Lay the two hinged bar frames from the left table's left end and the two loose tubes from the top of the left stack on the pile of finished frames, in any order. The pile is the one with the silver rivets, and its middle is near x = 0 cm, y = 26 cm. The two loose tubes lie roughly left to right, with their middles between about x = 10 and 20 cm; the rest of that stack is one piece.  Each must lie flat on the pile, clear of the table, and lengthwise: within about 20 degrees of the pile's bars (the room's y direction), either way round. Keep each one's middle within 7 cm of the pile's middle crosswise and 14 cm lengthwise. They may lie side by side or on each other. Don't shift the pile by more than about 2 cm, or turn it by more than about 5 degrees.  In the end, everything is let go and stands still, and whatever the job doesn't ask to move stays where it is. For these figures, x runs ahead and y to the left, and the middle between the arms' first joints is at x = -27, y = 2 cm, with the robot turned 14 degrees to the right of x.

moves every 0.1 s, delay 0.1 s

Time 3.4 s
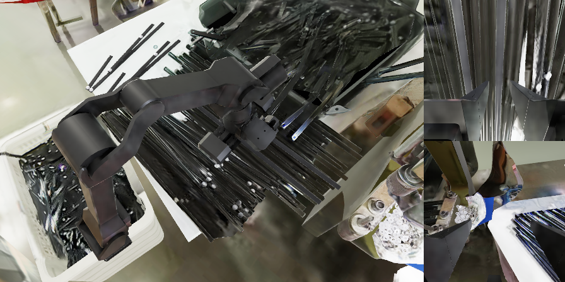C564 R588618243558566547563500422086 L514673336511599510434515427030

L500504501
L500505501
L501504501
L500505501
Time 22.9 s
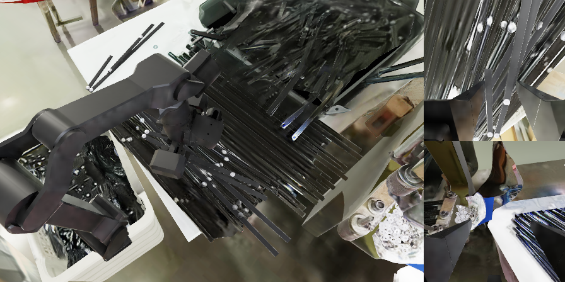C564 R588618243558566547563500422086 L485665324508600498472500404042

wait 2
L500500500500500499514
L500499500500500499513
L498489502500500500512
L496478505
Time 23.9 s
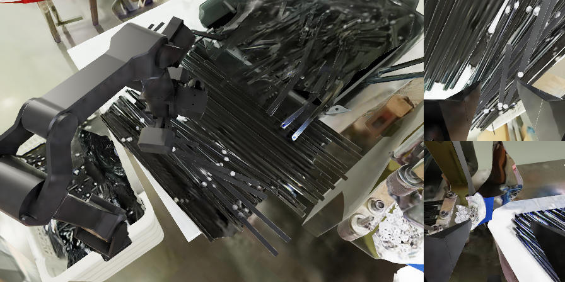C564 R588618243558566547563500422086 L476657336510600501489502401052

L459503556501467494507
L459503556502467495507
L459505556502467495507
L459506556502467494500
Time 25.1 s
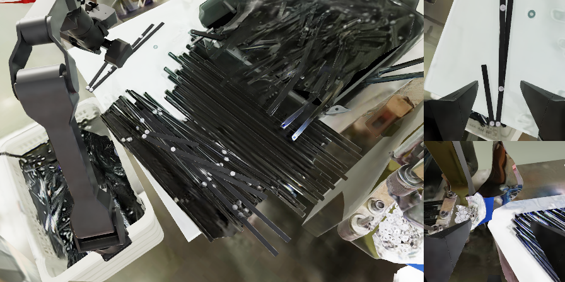C564 R588618243558566547563500422086 L431675396513597521586500449061

L499509505
L499502502
hold
hold
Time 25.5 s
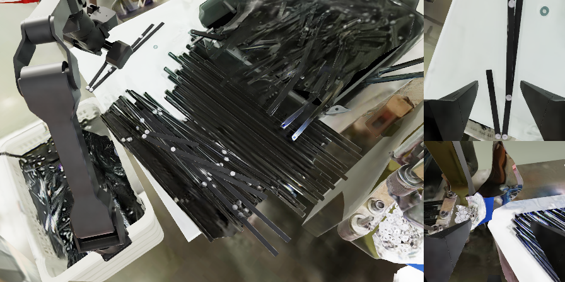C564 R588618243558566547563500422086 L430678399513597521586500449061

hold
L500502500
L501503499
L501505499
L501505499501500500500
L501505500
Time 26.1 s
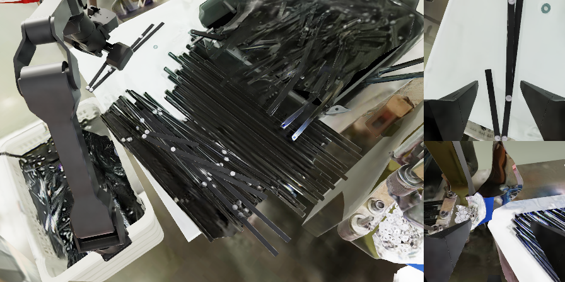C564 R588618243558566547563500422086 L430679398513597522586500449061

L500505500
L500504500
L500505500
L500505500
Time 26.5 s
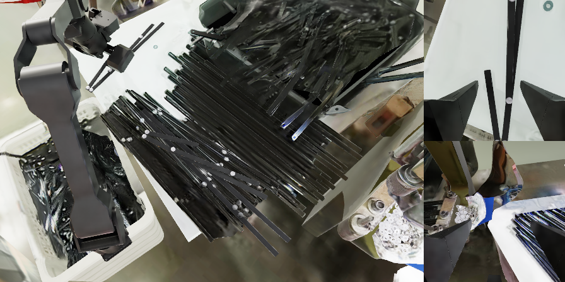C564 R588618243558566547563500422086 L431681398513597522586500449061

L500505500
L500505500
L500500500
L500500500
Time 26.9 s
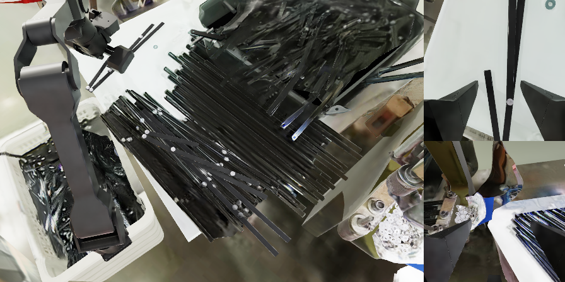C564 R588618243558566547563500422086 L430682398513596523586500449062

hold
hold
L500500500501500500460
L500499500501500500460
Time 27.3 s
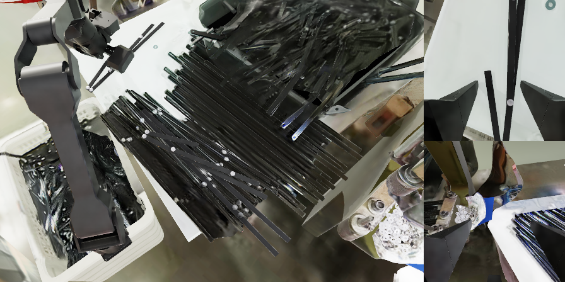C564 R588618243558566547563500422086 L431682399513596523586500449055

L500500500500500500460
L500500500499500500460
L499499500500500500460
L500500500500500500460
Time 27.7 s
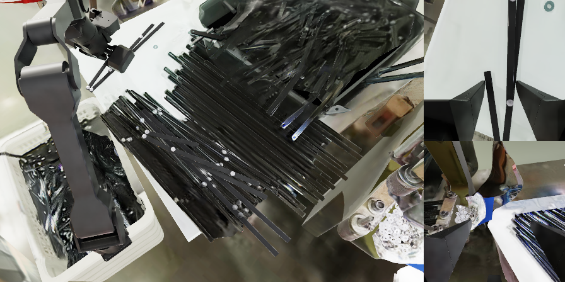C564 R588618243558566547563500422086 L431682399514596523586500449042

hold
hold
hold
L499493498
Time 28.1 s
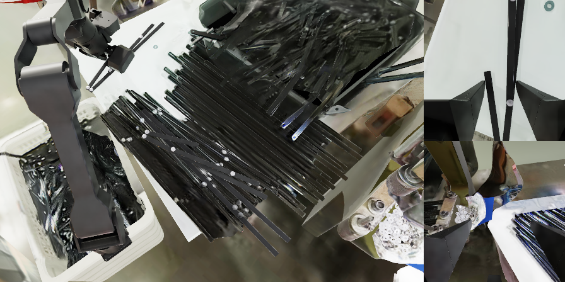C564 R588618243558566547563500422086 L431682399514596523586500449042

L499485496
L497470487500503500490
L494460478500507500490
L495462471500518501490
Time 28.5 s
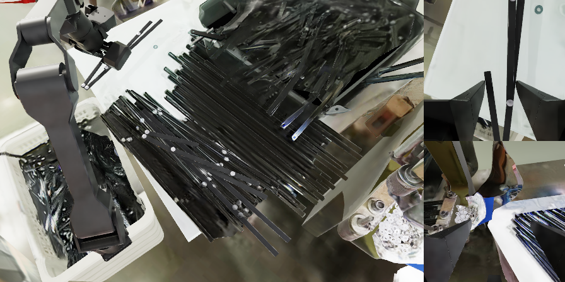C564 R588618243558566547563500422086 L430674395514597522585500447042

L499468469500527501490
L507478465500532501490
L514484463500532501490
L520491463500532501490
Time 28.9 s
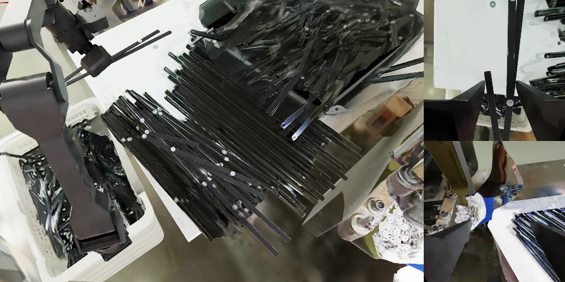C564 R588618243558566547563500422086 L430662382520597516560500420042

L523495464500532501490
L525499464500531500490
L526499464500531500490
L527499465500532501490
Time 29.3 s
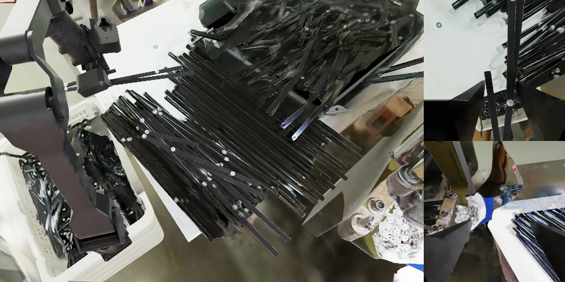C564 R588618243558566547563500422086 L440660368525597506520500402042

L526499465500532501490
L526500467500531501490
L527500467500530500490
L528500472500522500490
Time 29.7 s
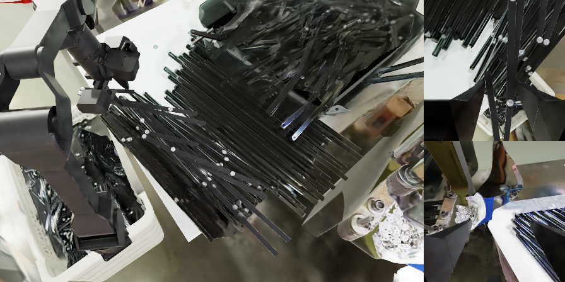C564 R588618243558566547563500422086 L450659354525597494477500403042

L530501475500514500490
L526508483500505500490
L520515488
L510514494
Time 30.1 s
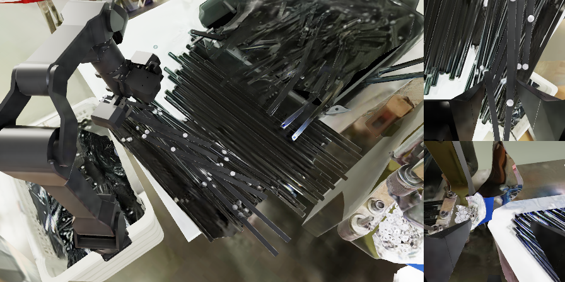C564 R588618243558566547563500422086 L461661345524597490460500408042

L505509497
L502503499
hold
hold
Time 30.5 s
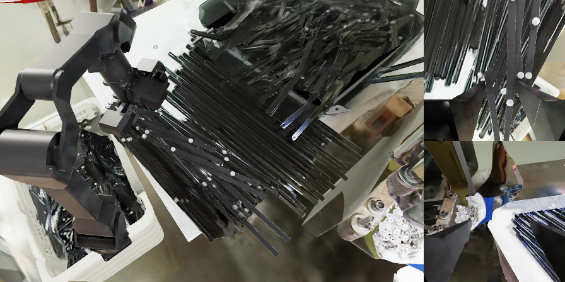C564 R588618243558566547563500422086 L463664344524597490460500408042

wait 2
L500500500500500499514
L500500500500500499513
L499488499500500500512
L499476499
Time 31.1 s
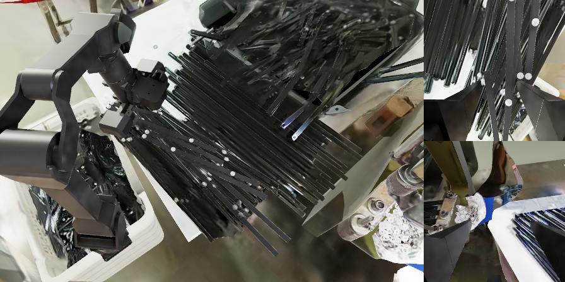C564 R588618243558566547563500422086 L463664344524596490461501408054

L494460499501500500507
L490452498501500500511
L491461499501500500508
L493475498
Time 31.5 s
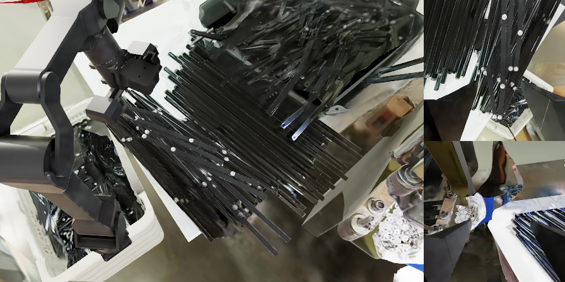C564 R588618243558566547563500422086 L461649343524597491461501408063

L497489500
L499496500
hold
hold
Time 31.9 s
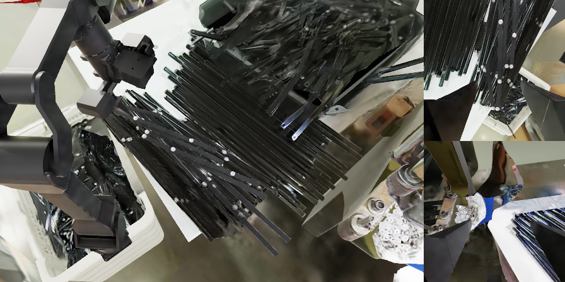C564 R588618243558566547563500422086 L460645343524597490461501408063

hold
hold
hold
hold
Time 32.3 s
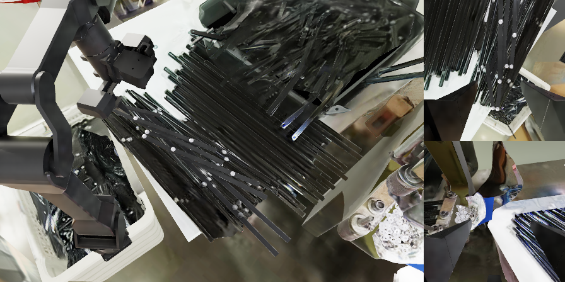C564 R588618243558566547563500422086 L460645343524597490461501408063

hold
hold
hold
hold
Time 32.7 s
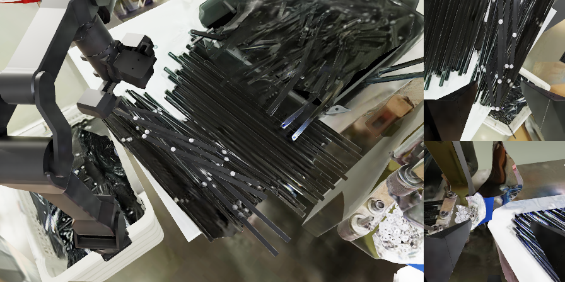C564 R588618243558566547563500422086 L460645343524597491461501408063

hold
hold
hold
hold
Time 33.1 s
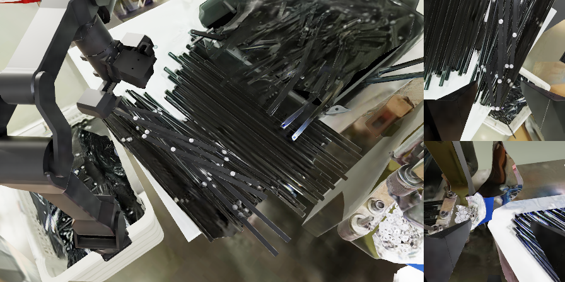C564 R588618243558566547563500422086 L460645343524597491461501408063

done
